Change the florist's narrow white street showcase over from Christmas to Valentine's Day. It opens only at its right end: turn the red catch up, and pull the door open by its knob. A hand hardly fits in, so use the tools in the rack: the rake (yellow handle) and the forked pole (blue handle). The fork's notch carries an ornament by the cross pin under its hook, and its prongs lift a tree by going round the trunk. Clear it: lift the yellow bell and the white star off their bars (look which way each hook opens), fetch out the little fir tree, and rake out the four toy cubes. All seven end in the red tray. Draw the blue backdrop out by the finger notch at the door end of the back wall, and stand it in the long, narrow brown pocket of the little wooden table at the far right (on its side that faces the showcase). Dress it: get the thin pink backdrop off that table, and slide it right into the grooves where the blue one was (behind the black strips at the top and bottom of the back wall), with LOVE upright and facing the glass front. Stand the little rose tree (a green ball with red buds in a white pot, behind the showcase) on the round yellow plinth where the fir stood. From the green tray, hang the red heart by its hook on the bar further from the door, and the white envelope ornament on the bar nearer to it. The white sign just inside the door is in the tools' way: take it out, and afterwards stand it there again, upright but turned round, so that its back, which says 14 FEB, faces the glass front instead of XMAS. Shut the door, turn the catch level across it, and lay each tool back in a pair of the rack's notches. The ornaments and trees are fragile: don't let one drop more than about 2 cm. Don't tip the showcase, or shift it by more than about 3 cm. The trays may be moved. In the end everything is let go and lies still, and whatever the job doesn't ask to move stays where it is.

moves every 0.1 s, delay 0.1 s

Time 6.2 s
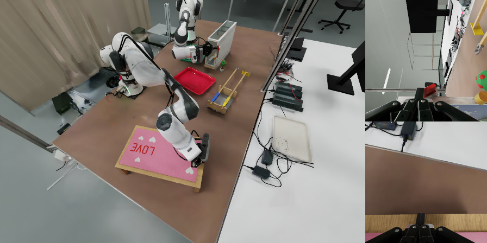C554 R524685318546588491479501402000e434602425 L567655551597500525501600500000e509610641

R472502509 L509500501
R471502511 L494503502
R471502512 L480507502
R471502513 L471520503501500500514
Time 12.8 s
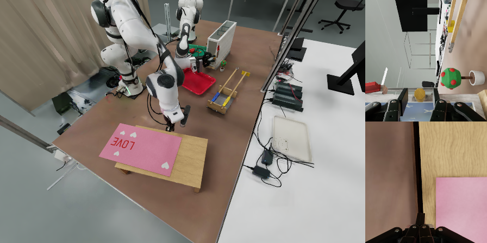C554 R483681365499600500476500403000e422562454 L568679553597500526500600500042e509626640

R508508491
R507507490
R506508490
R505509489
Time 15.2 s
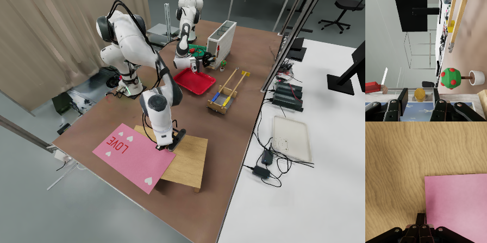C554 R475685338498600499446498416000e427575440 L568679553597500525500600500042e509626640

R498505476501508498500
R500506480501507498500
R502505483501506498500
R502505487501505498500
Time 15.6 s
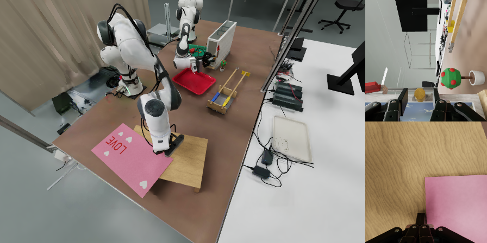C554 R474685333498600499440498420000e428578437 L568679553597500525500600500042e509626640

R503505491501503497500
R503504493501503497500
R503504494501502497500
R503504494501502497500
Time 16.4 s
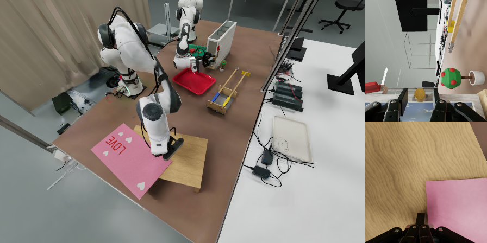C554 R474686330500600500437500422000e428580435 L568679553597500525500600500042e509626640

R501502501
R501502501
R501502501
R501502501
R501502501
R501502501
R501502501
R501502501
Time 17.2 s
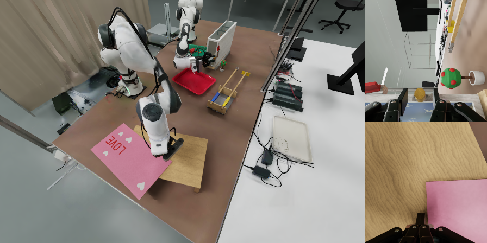C554 R474686330500600500437500422000e428581435 L568679553597500525500600500042e509626640

R499502495500502500500 L500500500500500499460
R497502488500505500500 L500500500500500499460
R495502482500508500500 L500500500500500499461
R493502477500510501500 L500500500500500500472
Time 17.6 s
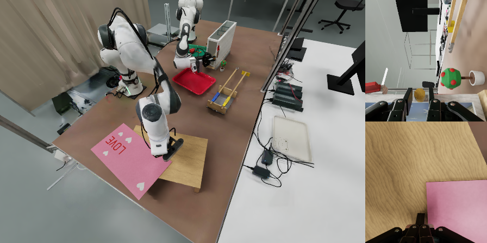C554 R474686329501600501436501423000e428582434 L568679553597500525500600500018e509626640

R492502474500512501500 L500500500500500500482
R491502473499513501500 L500501500500500500483
R491502473499513502500 L491501493500508500483
R500500500500500500500 L500500500500500500490
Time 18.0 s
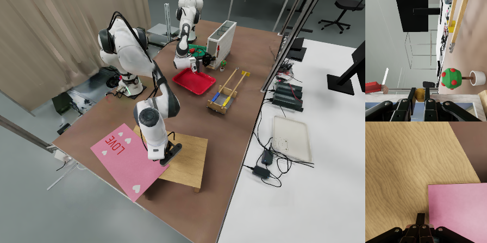C554 R473686325501600501432502426000e428585431 L568679553597500525500600500017e509626640

R500500500500500500500
R500500505
R500500505
R500500505
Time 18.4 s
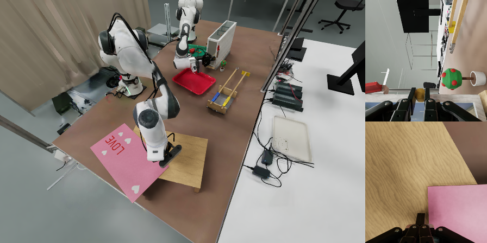C554 R473686324501600501432502427000e428586431 L568679553597499525501600500017e509624640

R500500502 L491500493500507501490
R499499499 L482500486500515501490
R498499494500502500500 L471500480500523501490
R497499489500505500500 L460500475499531502490
R496499483500507501500 L447501472499537503490
R496499478500509501500 L436501470500541504490
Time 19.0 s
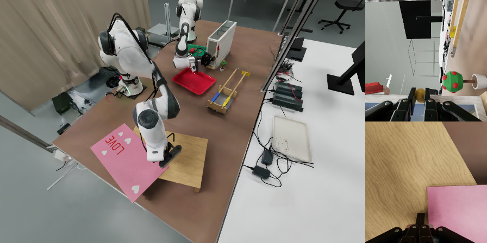C554 R473686323502600502431503427000e428587430 L567679553599496515504600501017e509619640

R500500500500500500500 L500500500500500500490
R500500500500500500500
R500500503
R500500503
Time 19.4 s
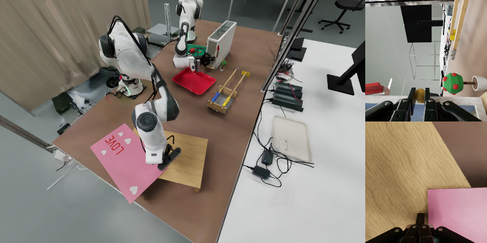C554 R473686321502600502430503428000e428589429 L567679553599496514504600501017e509617640

R500500503
R499500500 L500500500500500500519
R499499496 L500500500500500500519
R498499490500503500500 L500500500500500500519
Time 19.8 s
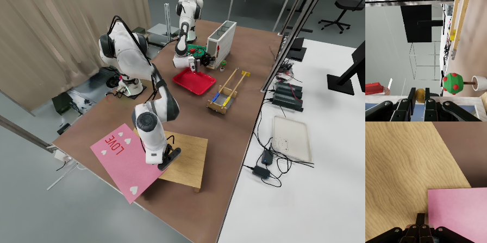C554 R473686321502600502430503428000e428589428 L567679553599496514504600501021e509617640

R497499484500506501500 L500500500500500500510
R496499479499508501500
R496499474499511502500
R496500473499512502500 L488499499500495502500
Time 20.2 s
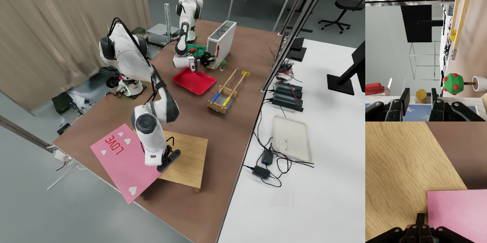C554 R473686319502600502428503430000e427591427 L567679552599496515504600501036e509618640

R496500471499512502500 L477497496499490504500
R496500470498512502500 L475481496499489504485
R496500470498513502500 L478469497499491503485
R496500470498513503500 L487460500499494502475
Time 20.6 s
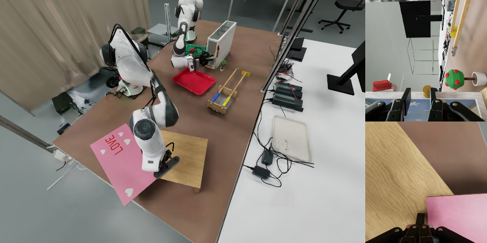C554 R472686314502600502423503437000e427598423 L562675551598498521502600501027e506622640

R500500500500500500500 L500500500500500500485
L500500500500500500487
L502506501
L501502500
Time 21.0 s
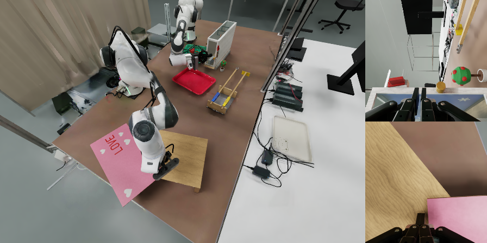C554 R472686313502600502422503437000e427600422 L560671551597498523502600501007e504623640

hold
hold
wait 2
R501494501 L502509499499500501523
R503487503 L504520499499499502523
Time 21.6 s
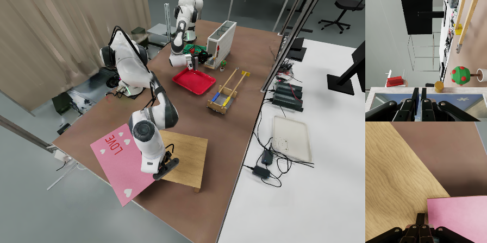C554 R472686313502600502422503437000e427600422 L560671551597498523502600501009e504624640

R505476507 L503504500499499502508
R507465511 L502486499
R507459514 L501467499498500501478
R506455516 L499454500499500502487
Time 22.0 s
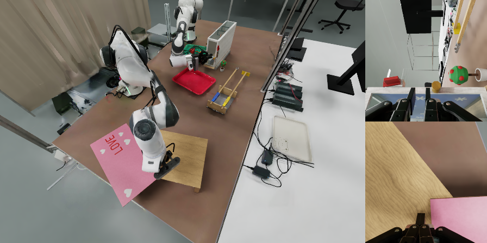C554 R474683314503600502423504437000e427598423 L560671551597499524501600500017e504623640

R502460515 L503452504500500502483
R498466514 L507456508501500501493
R496473513 L514468512502500500495
R494478511 L520478514
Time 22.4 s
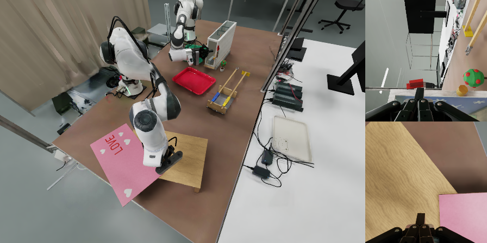C554 R477675316504600502423504436000e427595425 L560658550597501525500600497000e505615641

R494482510 L521488512503500500500
R494484508 L519494509
R494485508 L516498504
R494485507 L513499501
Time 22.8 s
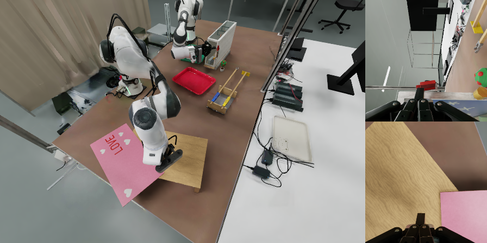C554 R477675317504600502423505437000e427593426 L565655552596500526501600499000e507611641

R494484507 L511500500
R494485506 L510499499
R494489504 L508499499
R495495502 L506499500
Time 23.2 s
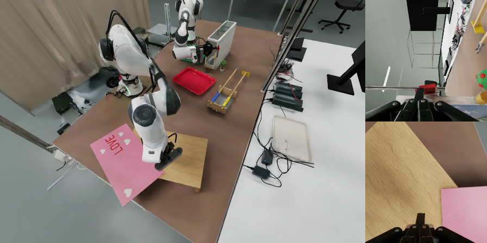C554 R476671318503600503422504438000e427591427 L568655552596499526501600499000e508610641

R496500500 L505499500
R498504499 L505499500
R500504498 L505499500
R501502497 L505499500
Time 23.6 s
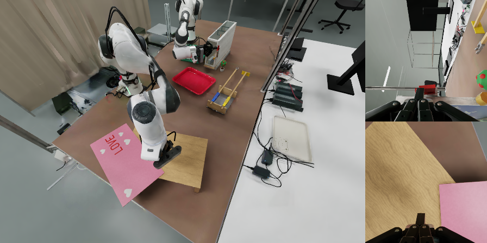C554 R475670319502600503422503438000e427589428 L568655552597500526501600499000e508610642

R502501496 L505499500
R502501496 L504499501
R502501496 L502500501
R502501496
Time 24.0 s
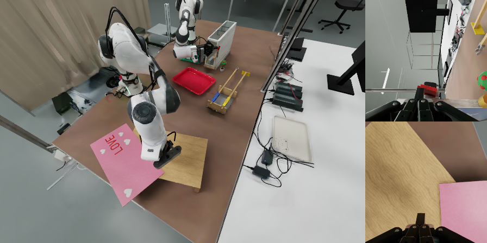C554 R475671319502600503422503438000e427589428 L569655552597500525500600500000e509608642

R501501496
R501501496 L498502500
R501501496 L498501499
R501501496
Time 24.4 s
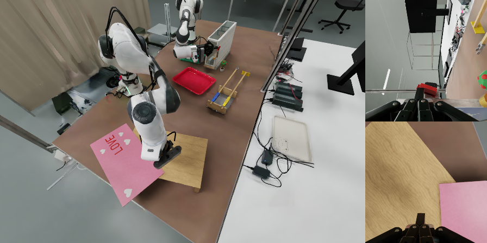C554 R475670319502600503422503438000e427589428 L569655552597500525500600501000e509607642

R501501496
R501501497
R501501498
hold
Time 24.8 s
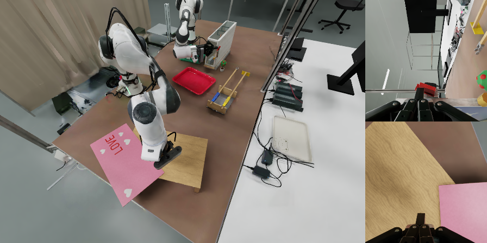C554 R475671318502600502422503438000e427590428 L569655552597500524500600500000e509607642

hold
hold
hold
hold
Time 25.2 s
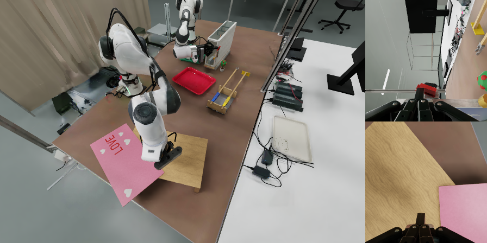C554 R475671318502600502422503438000e427590427 L569655552597500524500600500000e509607642

L487504499
L473507498
L467521497500500499514
L464534498500499499512
L473551500501498498527
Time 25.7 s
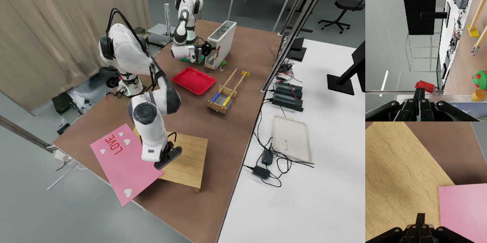C554 R475671318502600502422503438000e427590427 L562657550598502522499600499012e507611642

L483562501501497498517
L498561504500496498528
L508555505499496498518
L516535506498497498509
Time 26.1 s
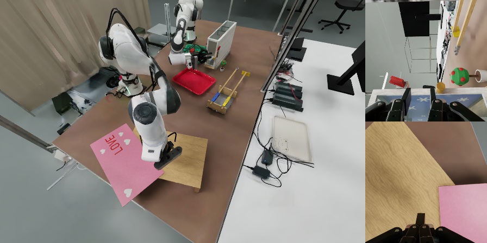C554 R475671318502600502422503438000e427590427 L560675550598501522499600501041e505622640

L521519505498497499500
L520507503
L517502501
L512501500
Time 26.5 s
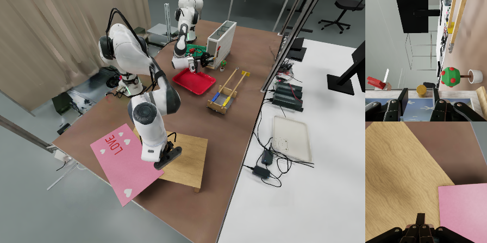C554 R475671318502600502422503438000e427590427 L566679552597500525500600500041e506627640

L508501500
L504500500
hold
hold
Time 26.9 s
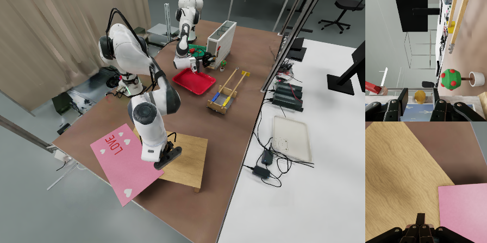C554 R475671318502600502422503438000e427590427 L568679553597500526500600499041e508627640

hold
hold
hold
L498500502
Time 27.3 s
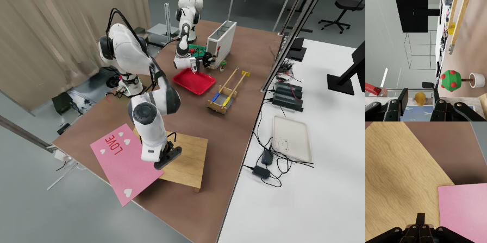C554 R475671318502600502422503438000e427590427 L569679552597500525500600499041e508627640

L497500502
L497500502
L498500501
hold
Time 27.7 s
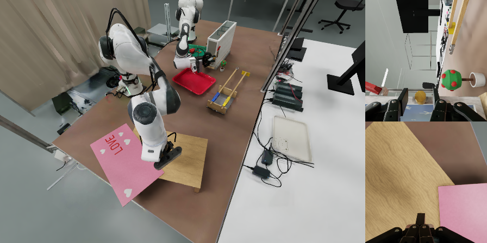C554 R475671318502600502422503438000e427590427 L568679553597500524500600500041e508626640

hold
hold
hold
L500501500500500500460
L500501500500500500460
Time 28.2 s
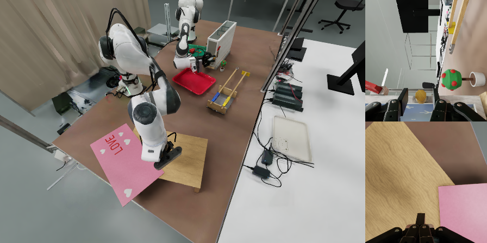C554 R475671318502600502422503438000e427590427 L568679553597500525500600500040e507625640

L500501500500500500462
L500501500500500500472
L500500500500500500483
L500500500500500500483
